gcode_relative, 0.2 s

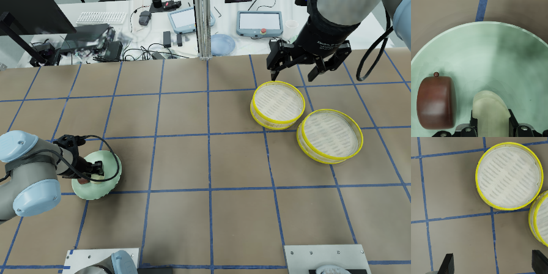R 532 -221 351, 13 1 -99, -7 -100 -2, 88. L 378 439 39, 0 0 -100, 24 -97 0, 33. Camera 224 -16 693, 41 3 -91, -2 -100 -5

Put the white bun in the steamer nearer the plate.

T1 G91 G1 X-2.4 Y-43.2 Z-22.7 A0.0 B1.0 C0.0 S74.9
T2 G91 G1 X9.9 Y-26.6 Z36.6 A-0.3 B-0.8 C-1.9 S0.1
